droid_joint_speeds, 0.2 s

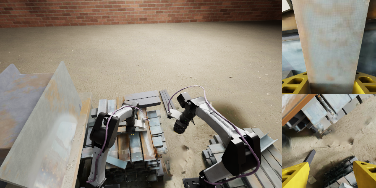R joints 14 88 76 -70 -8 -43, 281 -185 164, 10 17 -98, 85 -53 -1, 59. L joints -26 124 89 -54 0 65, 362 105 12, 0 0 -100, -100 2 0, 41. Camera -110 63 858, 70 -4 -71, -7 -100 -1

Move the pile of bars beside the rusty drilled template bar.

[0.00, 0.00, 0.00, 0.00, 0.00, 0.00, 0.37, 0.00, -0.11, 0.18, -0.29, 0.00, 0.00, 1.00]
